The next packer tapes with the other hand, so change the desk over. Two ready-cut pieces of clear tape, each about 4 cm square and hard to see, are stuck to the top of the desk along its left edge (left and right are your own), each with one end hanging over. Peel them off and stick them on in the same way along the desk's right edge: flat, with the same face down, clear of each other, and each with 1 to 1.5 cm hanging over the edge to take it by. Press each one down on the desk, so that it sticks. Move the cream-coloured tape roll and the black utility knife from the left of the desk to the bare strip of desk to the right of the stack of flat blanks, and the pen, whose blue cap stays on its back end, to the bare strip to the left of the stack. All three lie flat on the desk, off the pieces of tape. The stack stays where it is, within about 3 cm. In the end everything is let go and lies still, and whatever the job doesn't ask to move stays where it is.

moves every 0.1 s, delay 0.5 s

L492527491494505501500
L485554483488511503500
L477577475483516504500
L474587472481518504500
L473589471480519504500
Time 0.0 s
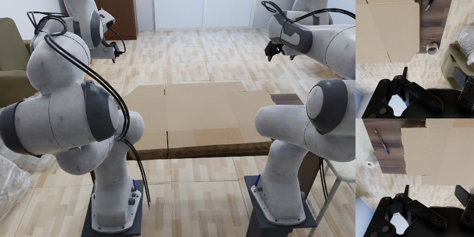C537 R599629519500588547400503493088e590584369 L421627510499587549400500497088e439586360

L473589472480519505500
L472588473480519505500
L471589475481519505500
L470590476480519505500
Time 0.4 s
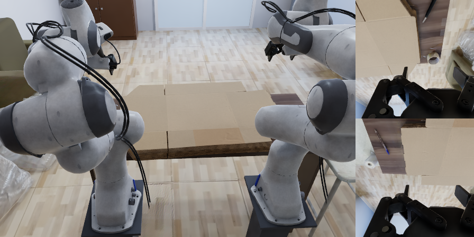C537 R599629519500588547400503493088e590584369 L417642506501592540400498507088e437585362

L468591476480520505500
L473575482485515504500
L477559487490509503500
L483536493495505502500
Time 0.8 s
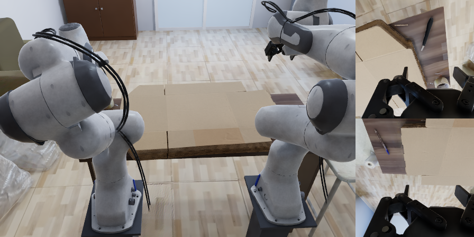C537 R599629519500588547400503493088e590584369 L410669496503598520403498525088e435577369

L487519497498503502500
L491507500499503502500
L492501502
L493499503
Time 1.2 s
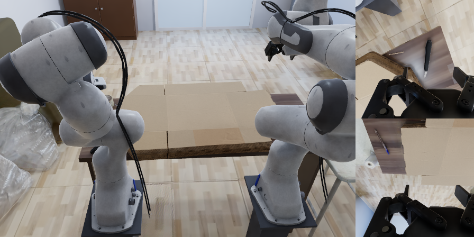C537 R599629519500588547400503493088e590584369 L404692488502600503408501540088e432566387

L493499503
L494499503
L496500502
L498501501
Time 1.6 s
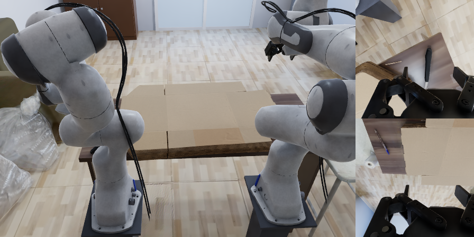C537 R599629519500588547400503493088e590584369 L402699486501600499409502542088e430562398

hold
hold
hold
hold
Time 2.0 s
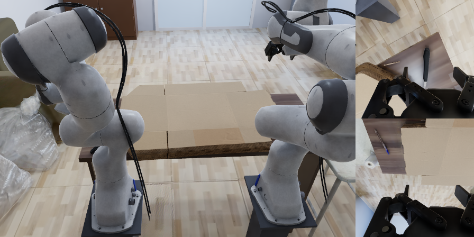C537 R599629519500588547400503493088e590584369 L400699487500600500410500544088e430562398

hold
hold
L501517504501500500460
L501534507501500500460
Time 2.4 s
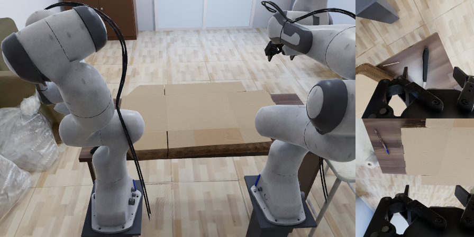C537 R599629519500588547400503493088e590584369 L400699487500600499410500544088e430562399

L502551507499500499460
L503562506497500499464
L503560504496500499473
L499555501496500501483
L496543500497500502492
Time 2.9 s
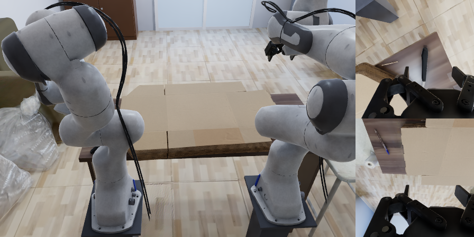C537 R599629519500588547400503493088e590584369 L399700488500600501410499544079e429561402

L494533500497500503500
L495523499498500502500
L498516500
L501511501
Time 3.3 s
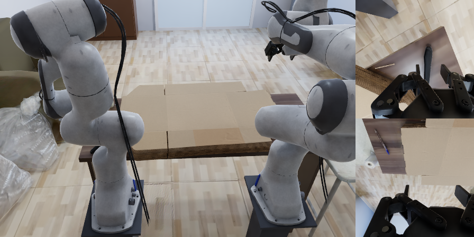C537 R599629519500588547400503493088e590584369 L401715490502600503410501544042e426559423

L502507501
L502504500
L503502500
L503501500
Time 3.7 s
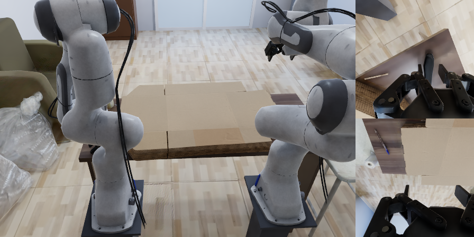C537 R599629519500588547400503493088e590584369 L400724490500600501410500544038e429561444

L504500500
L504500500500499499462
L504500500500499499462
L503500499500499500466
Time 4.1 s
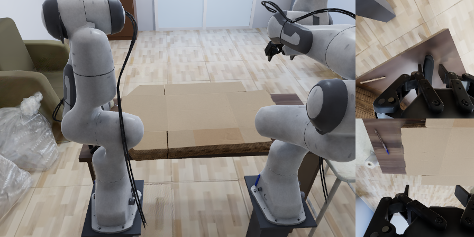C537 R599629519500588547400503493088e590584369 L399727490500600500411500545038e431563449

L503500499500499500475
L502500499500499500479
L502500499500499500479
L502500499500500500479
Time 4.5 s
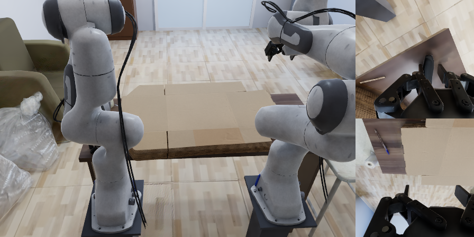C537 R599629519500588547400503493088e590584369 L399727490500600500411500545030e431563450

L502500499
L502500499
hold
hold
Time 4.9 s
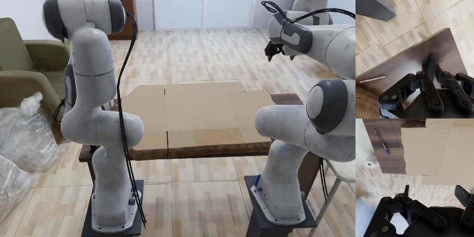C537 R599629519500588547400503493088e590584369 L400727490500600500410500544022e431563450

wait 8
L501495499
L501490499
L500485499
L501480501
L502455503502499497490
L504431503502499497490
R491517520497492499500 L505414507502500497490e486498351
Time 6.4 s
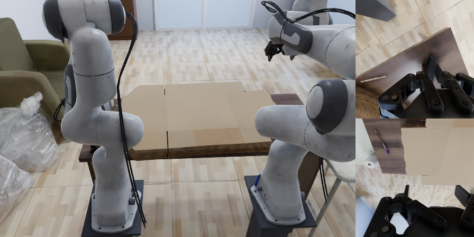C537 R599629519500588547400503493088e590584369 L400727490499600499410500544022e431563449

R482534540495484499500 L502401510504501499490e495509347
R474549560493477498500 L513410521505506500490
R471558572490474499500 L526428527504511500490
R471561577489473498500 L544455535502517501490
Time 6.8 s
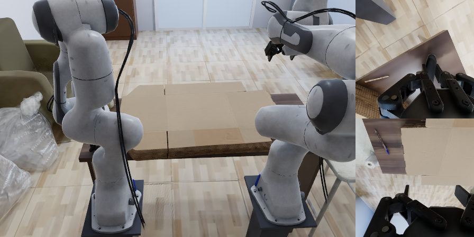C537 R599629519500588547400503493088e590583370 L401723489498600497411500546022e428561438

R472559581489473498500 L556475544500521501490
R471555578491472498500 L565488551498524501490
R470553574492472498500 L567494556496525501490
R466548565495471500460 L565498560496526502490
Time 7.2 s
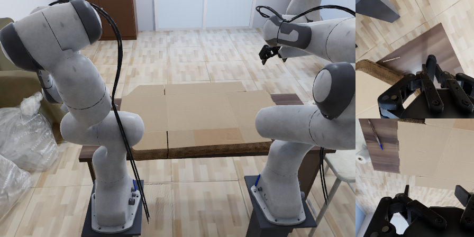C537 R594637526495590544402505479088e595576379 L405701493501600499413501549022e425560407

R463544557497470501460 L563500564497528503490
R458539546500468503461 L562502567498528503490
R455535537502467504471 L563503569498528503490
R450530525504466506481 L564504570498528503490
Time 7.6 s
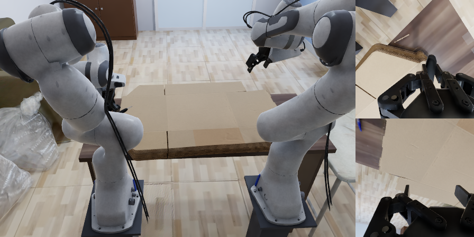C537 R583655545485594532412502452088e600562410 L424692504502600503425499566022e423562403

R446527515505466508491 L565504572499529503490
R441522504506465510500 L566504572499529503490
R438519496506464512500 L567504572499529502490
R436516492506463513500 L568504567498527502490
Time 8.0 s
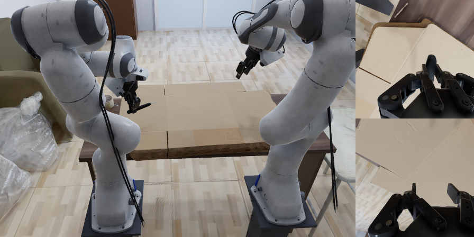C537 R570669557474594521431497428060e595559436 L447691518502600501445500583022e427559420

R434516491506463514500 L570503563497525502490
R437517493506469512500 L576503549497518503490
R441518496505475510500 L581502537497512502490
R447520500503484506500 L566502526497507502490
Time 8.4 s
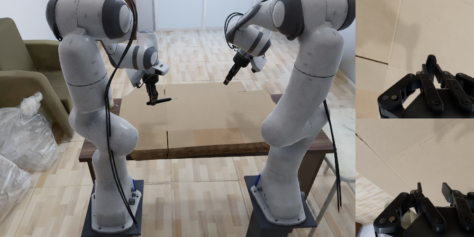C537 R553678559460591513460496408045e587560449 L468691534502600502469499595022e440560438

R452520502502490504500 L547501519498503501490
R463515505501495503500 L522500516
R474510507502497502500 L506498514
R486504509 L498496512
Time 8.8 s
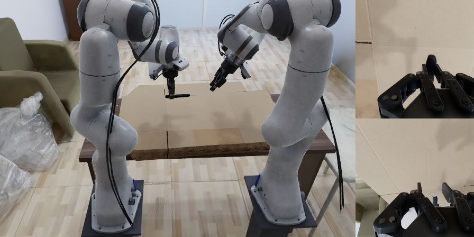C537 R534684554446584502494498400045e581563455 L491692548501600502491498600022e453565450

R494500509 L497495510
R497498509 L497496509
R498498508 L498498507
R498498508502501501460 L499501504
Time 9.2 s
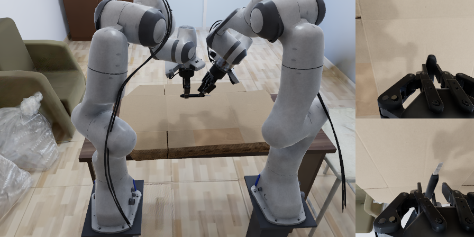C537 R521690552443582496504498400045e575566461 L506693551501600502496498600022e461569455

R498498508502501501460 L500502501
R498499507502500501460
R499500505501500500469
R499501503501500500479
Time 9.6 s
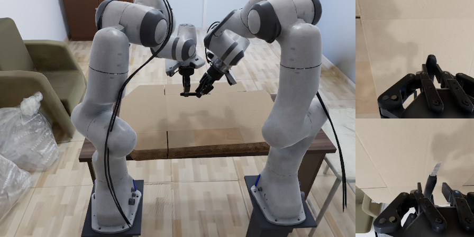C537 R519691552443582495506498400045e573567462 L506692553500600500494500600022e461570456

R500501501500500500484
R500500500500500500484
R500500500500500500484
hold
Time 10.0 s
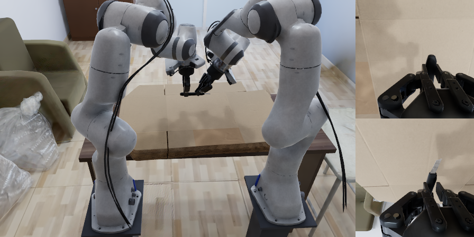C537 R519691554443582497505500400019e573567462 L506692554500600500494500600022e462571457

hold
hold
hold
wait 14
L500499499500500500524
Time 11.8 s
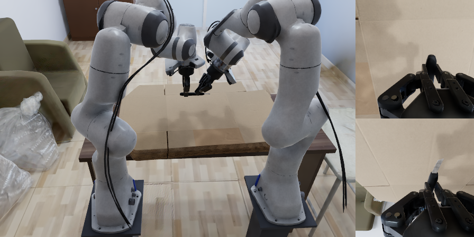C537 R518691554442582497505500400017e573567463 L506692554500600500495500600022e462571457

L501499499500500500524
L501499499499500500524
L498501500499499501515
L495504501499499501506
L494506501
L495505502
L496503503
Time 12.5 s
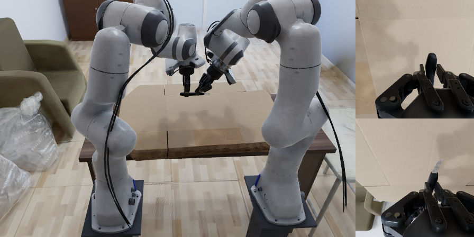C537 R518691554443582497505500400017e573567463 L507691553501600501496499600035e462570457

L497502503
L499502503
L500502502
L501502502
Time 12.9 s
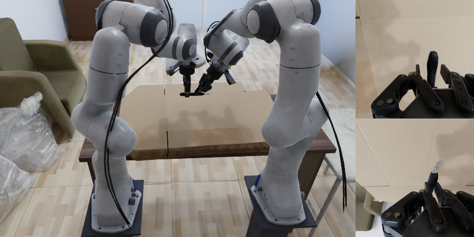C537 R518691554443582497505500400017e573567463 L507691553501600500496500600046e462570456

R507502500 L496487502
R513505500 L491471502
R541505494500508500490 L484468502500500494500
R566505487500516500490 L478469500501500487500
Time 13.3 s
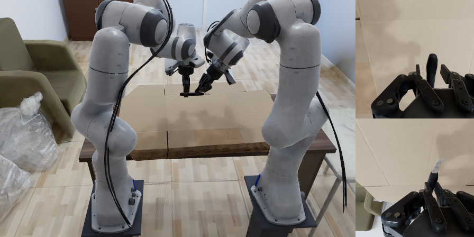C537 R518691554443582497505500400017e573567463 L506691553501600500496500600046e461570456

R587503480500523501490 L473475497501500480500
R594497473500526501490 L471481492502501477500
R595492468501527502490 L471484491503501476500
R591490467501527502490 L473485491504501476500
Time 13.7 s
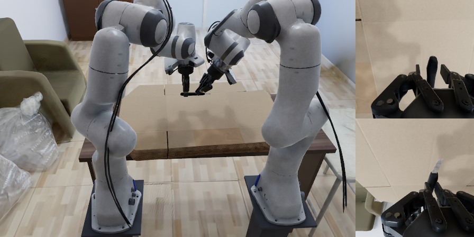C537 R520691555443582498504500400017e574567462 L505690554501600499495501600046e460570456

R589490466502527502490 L475484491505500476500
R587491467502527502490 L475484492505500477500
R587492468502527502490 L475485492505500477500
R586493469502527502490 L475485491504500477500
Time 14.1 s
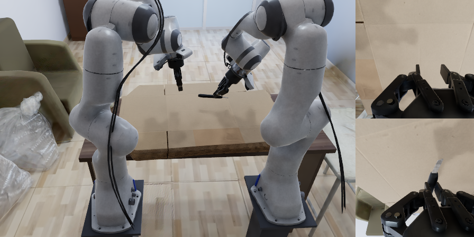C537 R546695554445583510481499402017e581564459 L498683555519598498495503600046e454566454

R586493471501527502490 L482488491503500484500
R585494472501527502490 L490490492502500491500
R585494473501528502490 L498492492502500496500
R585495474501528502490 L503494492
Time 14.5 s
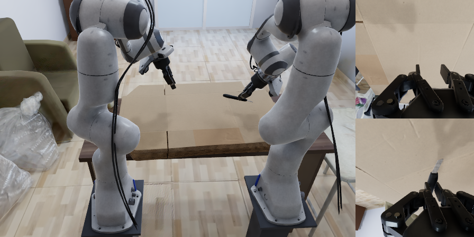C537 R576694548451583525454500411017e591560448 L490680555542591500495502600046e447564451

R582499476501527502490 L503495492
R578502478500526502490 L502496492
R564514482500522502490 L502496494
R553525487500518501490 L501497496
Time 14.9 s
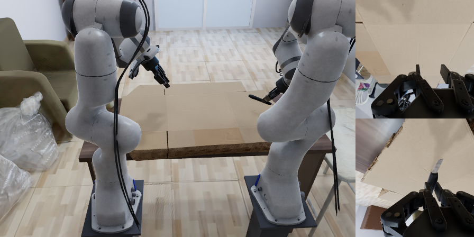C537 R605693541460583539431501427017e597559440 L484678554556583502495501600046e443563450

R536543493499512500490 L500499498
R523559497498506499490
R512571500 L499502502
R509578502 L499502504
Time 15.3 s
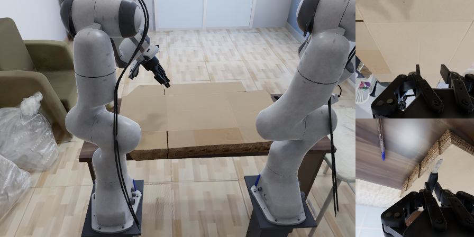C537 R631693534471582550414501449017e601559437 L485677553557582502495501600046e443563448

R507567503497499499490 L499502504
R506553503 L499502503
R505535504 L500502503
R504521505 L500502502
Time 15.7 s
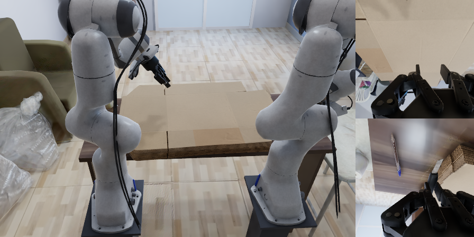C537 R641702531478580555407500462017e601561448 L485676552558582502495500600046e442562447

R503511505 L500502501
R502506505 L500502501
R500503504503499501490 L500502501
R499502503 L500502501
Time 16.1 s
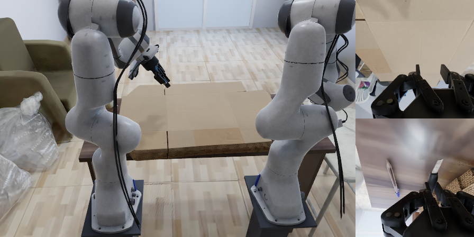C537 R642720530479583552407500462017e599569469 L485676552557582503495500600046e442562447

R499502502502499501520 L500502501
R499501502502500501520
R498501502502500501520
R499501502501500501511
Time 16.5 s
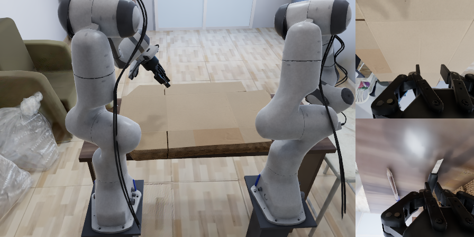C537 R644724531479583551408500462016e599573475 L485676552557582503495499600046e442562447

hold
hold
hold
hold
